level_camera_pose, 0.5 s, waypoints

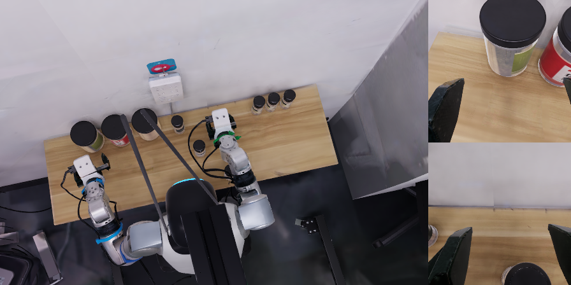R 10 1369 399, -19 61 77, 97 -1 25, 59. L -395 1353 255, -32 57 76, 92 0 39, 79. Camera 1507, 0 97 23, 100 0 0
R502842350481561577597499525059 L401838314468557576592500539079

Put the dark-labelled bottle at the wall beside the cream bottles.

R476844342456563564582500557060 L401838314468557576592500539080
